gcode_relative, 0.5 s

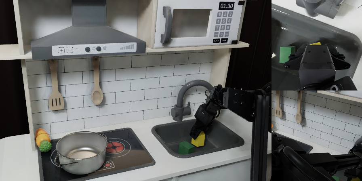R 388 -181 -15, 34 7 -94, 29 -96 3, 38. Camera -199 326 419, 84 -40 -37, -41 -91 4

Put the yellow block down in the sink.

G91 G1 X-0.2 Y-0.8 Z-7.5 A0.1 B0.0 C-0.3 S51.6
